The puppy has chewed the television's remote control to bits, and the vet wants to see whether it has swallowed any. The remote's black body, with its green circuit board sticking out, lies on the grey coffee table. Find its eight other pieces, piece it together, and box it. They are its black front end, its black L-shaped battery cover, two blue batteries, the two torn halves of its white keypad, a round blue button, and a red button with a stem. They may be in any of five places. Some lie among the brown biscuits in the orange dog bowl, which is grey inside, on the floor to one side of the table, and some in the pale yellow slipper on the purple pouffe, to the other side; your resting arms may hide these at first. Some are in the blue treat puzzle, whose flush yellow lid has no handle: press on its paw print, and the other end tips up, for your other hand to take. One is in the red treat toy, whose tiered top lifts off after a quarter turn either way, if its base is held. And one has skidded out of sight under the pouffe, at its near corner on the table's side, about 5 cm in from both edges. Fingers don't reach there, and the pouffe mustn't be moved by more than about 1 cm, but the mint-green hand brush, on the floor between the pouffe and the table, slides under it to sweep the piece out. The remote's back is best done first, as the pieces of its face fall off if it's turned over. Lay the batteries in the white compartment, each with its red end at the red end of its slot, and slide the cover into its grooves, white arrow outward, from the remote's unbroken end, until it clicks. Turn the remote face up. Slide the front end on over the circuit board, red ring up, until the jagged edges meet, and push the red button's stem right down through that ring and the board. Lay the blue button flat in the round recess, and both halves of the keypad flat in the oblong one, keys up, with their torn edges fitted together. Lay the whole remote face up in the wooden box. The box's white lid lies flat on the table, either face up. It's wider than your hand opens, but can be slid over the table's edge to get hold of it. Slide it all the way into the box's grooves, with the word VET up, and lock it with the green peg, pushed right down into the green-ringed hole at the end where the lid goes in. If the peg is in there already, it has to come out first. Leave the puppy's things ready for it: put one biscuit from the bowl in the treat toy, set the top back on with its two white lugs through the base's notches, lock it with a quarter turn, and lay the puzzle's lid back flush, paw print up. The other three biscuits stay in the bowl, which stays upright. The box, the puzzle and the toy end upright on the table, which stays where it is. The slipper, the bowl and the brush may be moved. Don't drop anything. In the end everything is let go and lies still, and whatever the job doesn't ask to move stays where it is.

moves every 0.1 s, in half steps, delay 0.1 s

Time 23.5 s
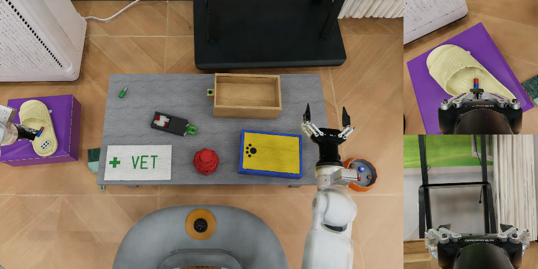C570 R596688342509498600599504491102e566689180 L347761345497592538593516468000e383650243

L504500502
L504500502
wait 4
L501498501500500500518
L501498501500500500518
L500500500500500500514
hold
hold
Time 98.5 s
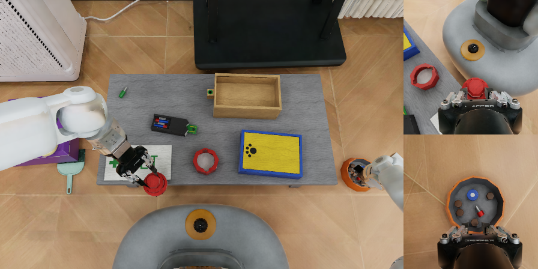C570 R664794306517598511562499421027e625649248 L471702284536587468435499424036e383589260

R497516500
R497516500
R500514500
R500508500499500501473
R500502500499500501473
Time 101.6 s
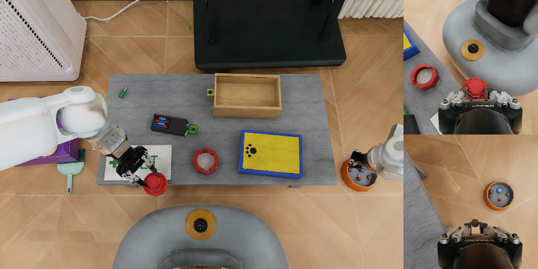C570 R630731305511598515589497455017e644612219 L471702284536587468435499424036e383589260

R426410507503478503490
R423420509504478502490
R426444504503480500490
R428460505503482500490
R445476503500488500490
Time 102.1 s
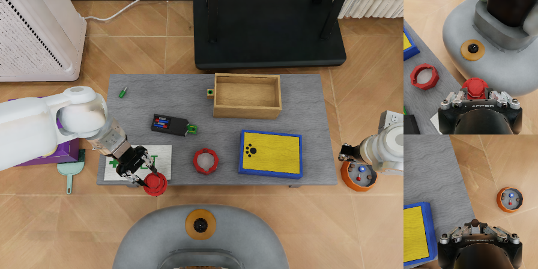C570 R612713306508598518596498471017e645610216 L471702284536587468435499424036e383589260

R442484503500488500490
R433492503500486500490
R433496503501486501490
R436496503501488501490
R432498501500488500490
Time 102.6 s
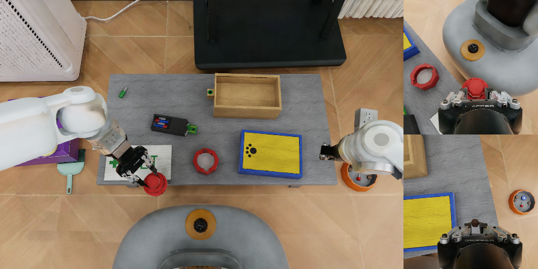C570 R597710306505598519598498482017e644612222 L471702284536587468435499424036e383589260

R422498502500486500490
R422500502500486500490e489526541
R424500501501486501490e488528542
R424502498500488503490
R426502498499488501490
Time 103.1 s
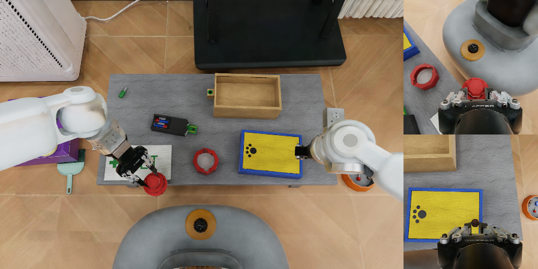C570 R579710307503598519600498493017e641617233 L471702284536587468435499424036e383589260

R424502501500488500490
R434500500500490500490
R432504498499490501490
R431504500500488500490e473502559
R434506500500488500490e472496557
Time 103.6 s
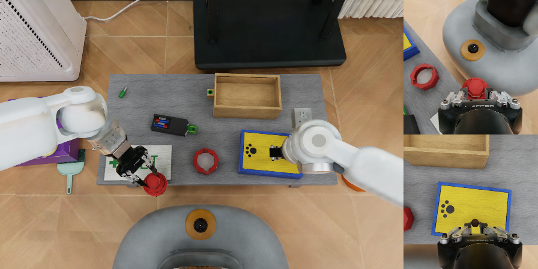C570 R561711307501598519600498503017e636622245 L471702284536587468435499424036e383589260

R435504501500488500490
R432506501500488500490
R428508502500488500490
R455506502500492500490e472488543
R453508500500492500490e471480545
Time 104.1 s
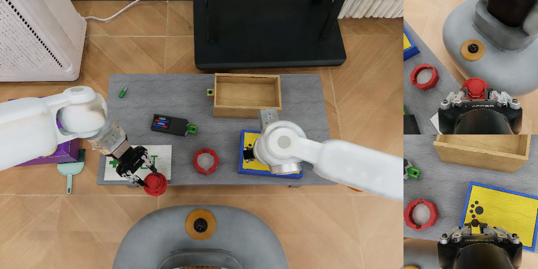C570 R543712307499598519599499514017e627624260 L471702284536587468435499424036e383589260

R446508504501488499490
R426510501500486500490
R450508503500490500490
R449510502500490500490e459486544
R439514500499488499490e449482551
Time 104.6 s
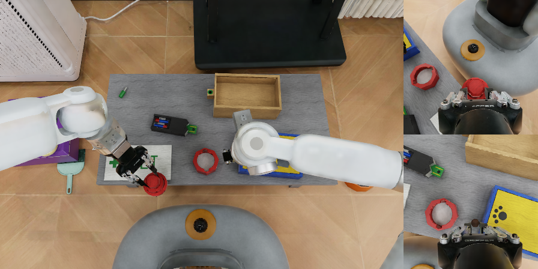C570 R529714307497598519597499523017e618623271 L471702284536587468435499424036e383589260

R436510503499488499490
R462506503500494500490
R470506504500494500490
R467508503500494500490e467480526
R466508502500494500490e465476527
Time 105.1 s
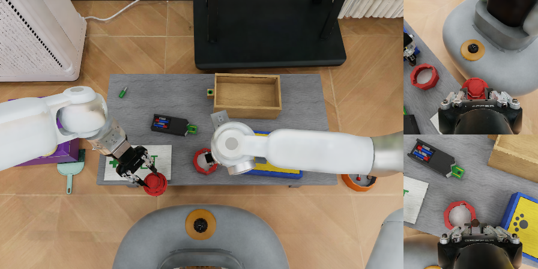C570 R517715307495598518595499531017e608621280 L471702284536587468435499424036e383589260

R479504504501494499490
R482504504
R484504504
R486504502500498500490e483484514
R487504501e483482514
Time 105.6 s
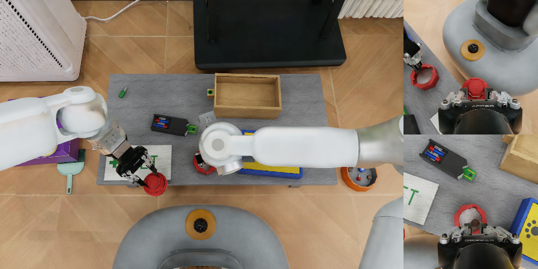C570 R511716307495598518594499535017e602618284 L471702284536587468435499424036e383589260

R490502504501496499490
R489502503
R491502503
R498502504
hold
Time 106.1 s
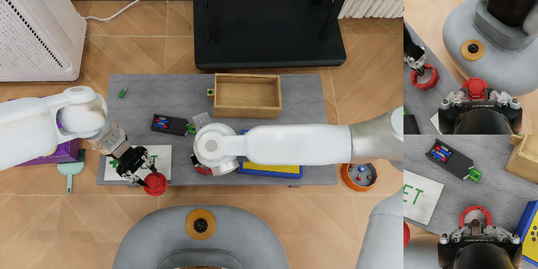C570 R508717307495598518593498537017e599617286 L471702284536587468435499424036e383589260

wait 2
R503512503
R504522502
R504528499
R503528497
R501518499
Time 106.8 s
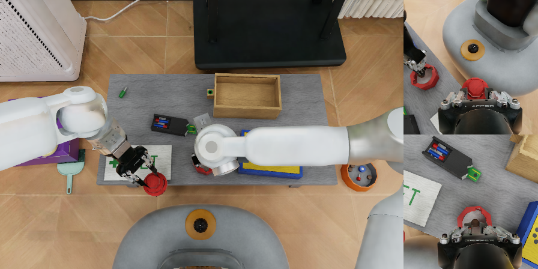C570 R509720307495598518593498537017e599618286 L471702284536587468435499424036e383589260

R500518497
R499518499
R500520497e494500503
R501516499e494498503
R501514501
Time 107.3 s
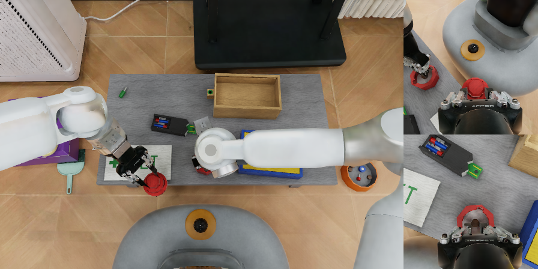C570 R509725307495598518593498537017e598620286 L471702284536587468435499424036e383589260

R500514503
R500514500
R501508499500500500514
R499504499500500500508
R499502499499500501506
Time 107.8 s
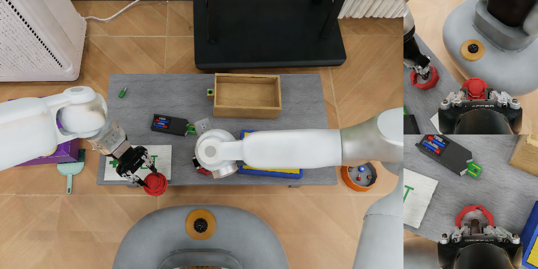C570 R509727307495598518593498537021e598620286 L471702284536587468435499424036e383589260

hold
hold
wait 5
R500470494
R502442490501498501500
R500444480510486507516
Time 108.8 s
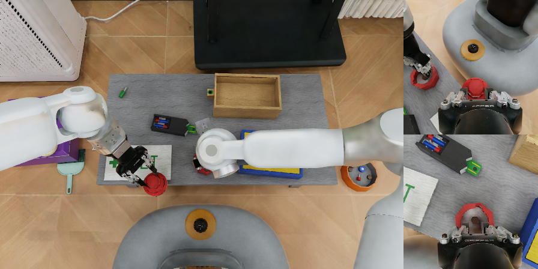C570 R509724306495598517593499537025e599620285 L471702284536587468435499424036e383589260

R505464465514476512516
R510484446511470514528
R511490442512470516520
R514494442512470516528
R513496441511468514519
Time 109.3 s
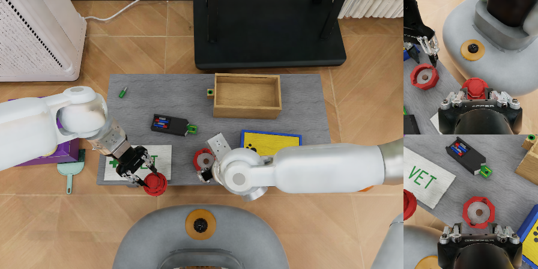C570 R510717298478594527582504557057e613616277 L471702284536587468435499424036e383589260

R515496455511470514528
R515496464511470514520
R516496479511476512518e541472456 L526498516
R513498490510480510509e528468468 L553496530
R511494503508482509500 L563494537
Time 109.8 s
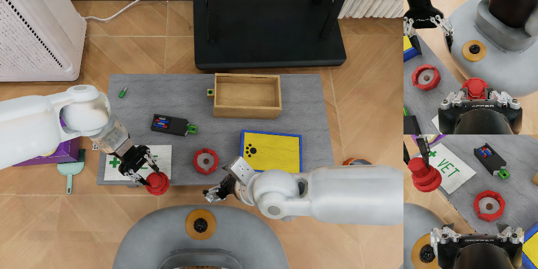C570 R513715291458586528564506577091e626613263 L474701286536587468435499424036e385589263

R512496510508484509500 L561496538
R512496522510484510500 L563496540
R514496523508484509500 L561496538
R513496531510484507500 L561496538e544518541
R513494537511482509500 L564496538e544522541
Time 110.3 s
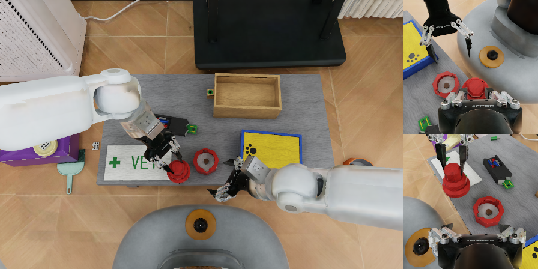C570 R514714293446580526550505587093e632609256 L490700295536588468435499424036e397589275

R515496539510482510500 L564494536
R515496539508484509500 L560496534
R513496537510486507500 L552500531
R512496533510488507500 L543500525
R511498526507490504500 L533500521
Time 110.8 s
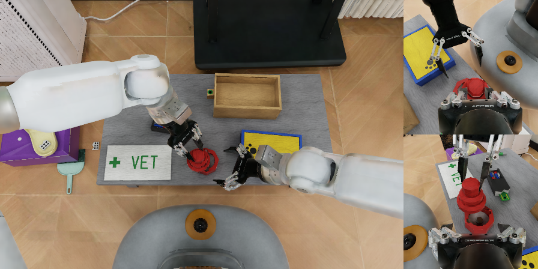C570 R516712301435573523535501594093e634608253 L504699303536588468435499424036e408592283

R508500517504494502500 L521500513501500501490
R503498509 L511510506
L507516502e503522506
L506518503e501524504
L506514500
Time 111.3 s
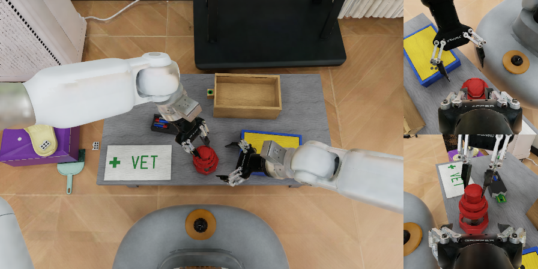C570 R518712304433571522532500595093e634607253 L508701305535588469435499424036e412594286

L504514504
L506516503
L506516503
L503510500
L503506500
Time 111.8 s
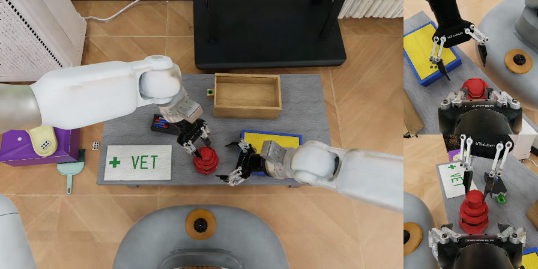C570 R518712304433571522531499595093e634607253 L508705306536588469435499424036e413597287

hold
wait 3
L500506500
L499510499
L499512499
L499512499
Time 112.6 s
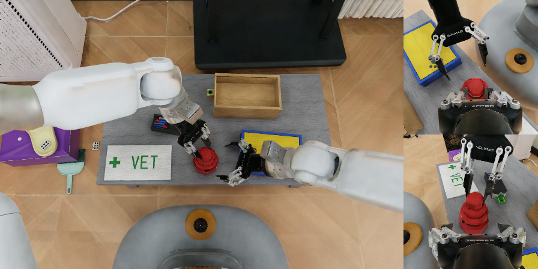C570 R517712304433571522531499595093e634607253 L509706306536588469435499424036e413597287

L500514500
L500514500
L500508500
hold
hold
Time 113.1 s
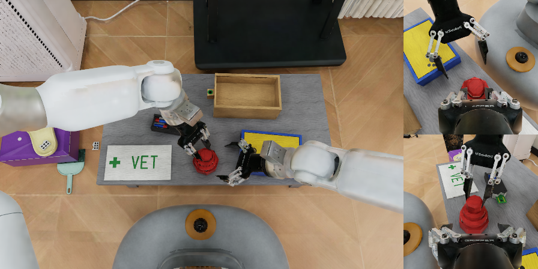C570 R517712304433571522531499595093e633607254 L508709305536588468435499424036e414599287

hold
R483524505 L500504500
R470546509 L500508500
R480538505 L500506500
R484534507
R480534511
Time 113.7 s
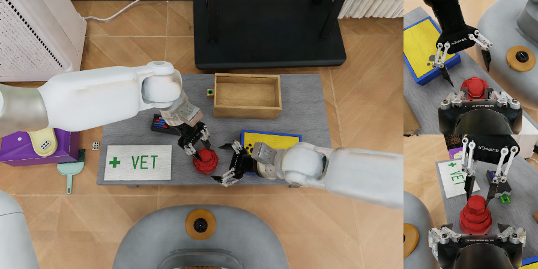C570 R513718305433571522531499595093e629610259 L508710306536588469435499424036e414599288

R481536507
R491520505e493520507
R494516506e496520504
R493518507
R491520505
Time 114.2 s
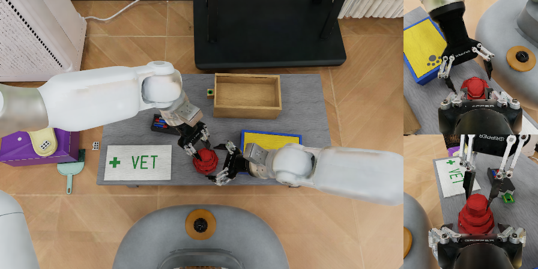C570 R509724306433571522531499595093e626615264 L508710306536588469435499424036e414599288

R491516505
R494514506
R494514506
R497510506
R500506503
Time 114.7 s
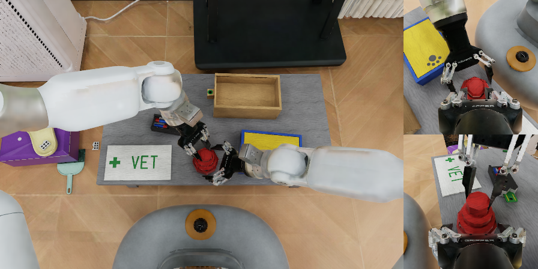C570 R507727307433571522531499595093e624617266 L508710306536588469435499424036e414599288

R501502504499502501460
R500502503499502501460
R503502503500502500460
R501502499500500500460
R501502499500500500460
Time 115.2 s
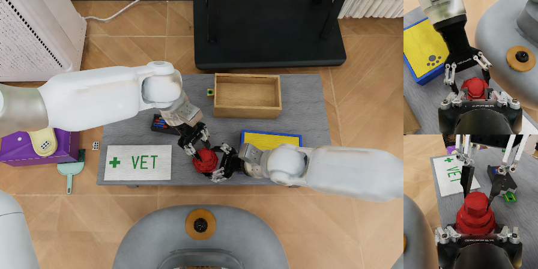C570 R507727307433571522531499595078e624617266 L508710306536588468435499424036e414599287

R501502499500500500460
L500500500500484500490
L500500500500468500490
L500500500500462500490
L500500500500462500490
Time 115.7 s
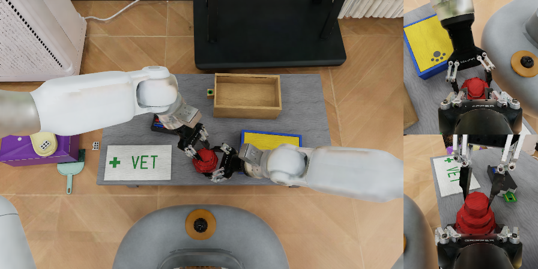C570 R507727307433571523531499595078e624618266 L509710306540588474447499415036e410600286

L499500499500462500490
L499500499500462500490
L500500497500462500490e460524475
L500500497500462500490e462526475
L500500497500460500490
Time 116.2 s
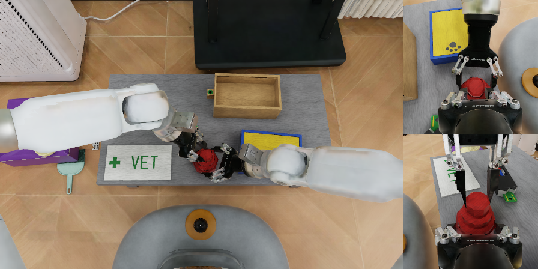C570 R507727307433571523531499595078e624618266 L509710306546588489480498402036e401603280

L500500497500462500490
L500500497501462499490
L499500499501462499490e485502487
L500500497500462500490e492496494
L499500499501464501490
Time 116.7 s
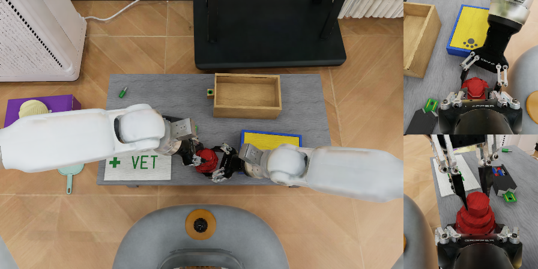C570 R507727307433571523531499595078e624618266 L509710306547588506517498401036e395608275

L499500496500464500490
L499500496500462500490e497510497
L500500497500462500490e506498506
L500500497500466500490
L500500497500464500490
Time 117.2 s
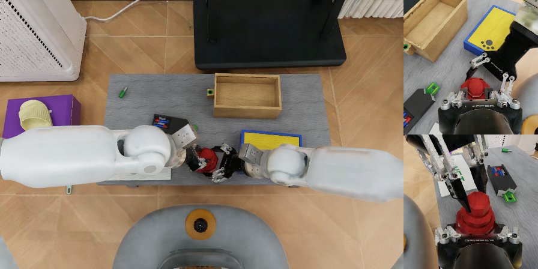C570 R507727307433571523531499595078e624618266 L509710307542588522550498413036e395610275

L500500497500462500490
L502500496500464500490e526492522
L502500496500464500490e532490525
R500500500500500500517 L500500497501480501514
R500500500500500500517 L502500496500496500514
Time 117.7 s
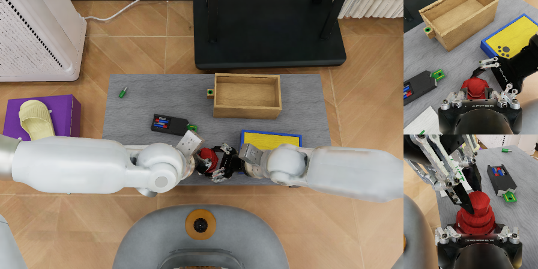C570 R507727307433571523531499595078e624618266 L509710307532588535575498434036e399612279

R500500500500500500515 L500500497500500500513
R497494506501500501505 L500500497500502500505
R497494506
R498494504
R498494504
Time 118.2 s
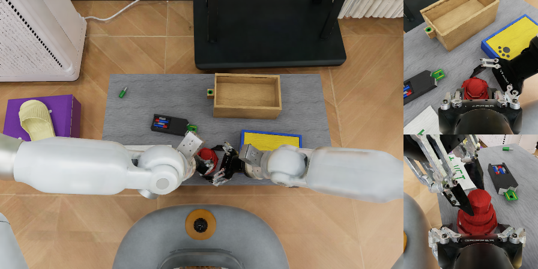C570 R507728306433571522531500595094e624618266 L509710307532588535576499435049e399612279

R498496504
hold
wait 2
R517476495
R533452488
R533452488
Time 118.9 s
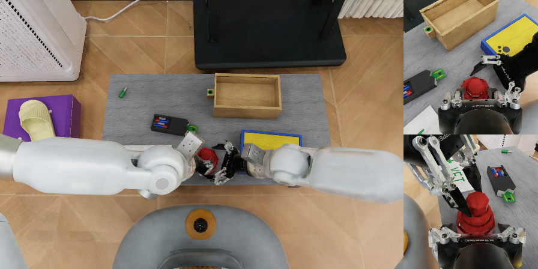C570 R509724307433570523531499595094e626616263 L509710307532588535576499435049e399612279

R534458487511500497487 Le508484506
R541462485521498496487 Le508482506
R544470480530498496475
R541476483535500497482e540504423
R539482477533500497473e534508423
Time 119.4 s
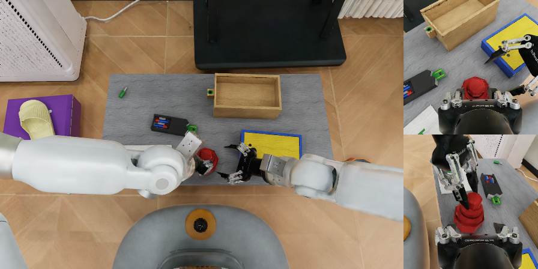C570 R520714305435567535530480593073e635610249 L508710307532588535576499435049e400610280

R539484477531500498482
R540486481535500497473 Le508484506
R544490483534500495482 Le508482506
R541494488531500495473
R542494498533502494481
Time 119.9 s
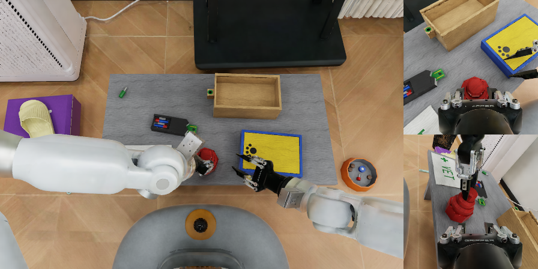C570 R530709303436553556527448581036e642611233 L509710307532588535576499435049e401608280

R538498502530502494485 L502470496500498500494
R535504508524502494494 L504440493500498500494
R525506506516502496500 L507438499501502499495
R522506509516502496500 L528452509501500499461
R525504515517502495500 L551460513501498499462
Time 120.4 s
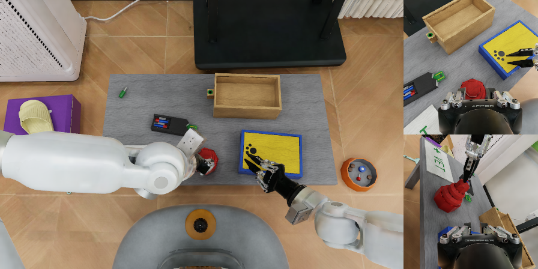C570 R538707306439541568525429565018e643612229 L510701305532588534576498435038e401604280

R525508515517500495500e499512501 L565460519504500499473
R528506518520502492500 L566474520504500499486
R532506519523504492500 L572486523
R527506513520504492500 L562494518503498497500
R528510501520504489500 L556512518
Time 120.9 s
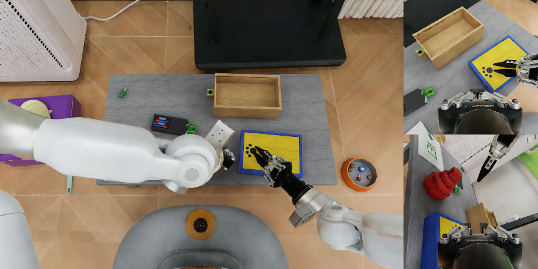C570 R545706312443529577522416549018e642615230 L526695308533587536576498435000e415602288

R530508491523504489500 L559528516
R527512488516504490500 L546526514
R525514477513504490500 L541536514501498499500e539546512
R525506471517506489500 L542548515e539560509
R528512462516506488500 L546560508501498499500
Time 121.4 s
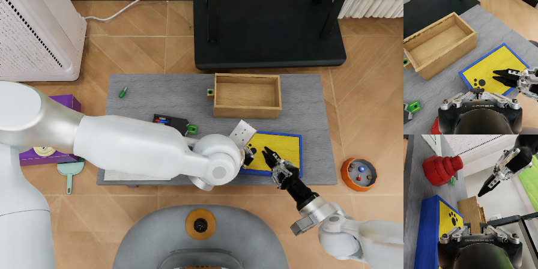C570 R552705310448519584516406531018e642618231 L538702311534587537576498435000e426609293

R531510448517508486500 L528534509
R540512437519510482500 L506516503
R530516441512508486500e502520482 L498502504e496516498
R537518449510508485500e502520479 Le494520497
R551512452515512481500
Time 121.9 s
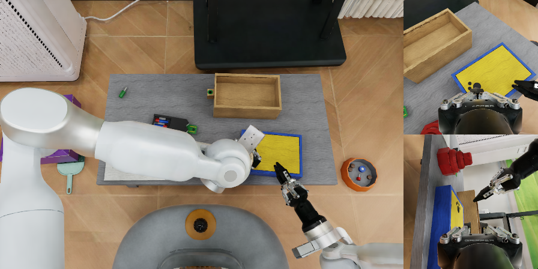C570 R560706299457511590505401514018e642622230 L543708312534586538576498436000e432616293

R541514461510510485500 L498498504
R542520468507510485500 L498498504
R550518474508510482500
R546520476505508485500e504508469 Le494518497
R540516484503508486500e505506468 Le494520497
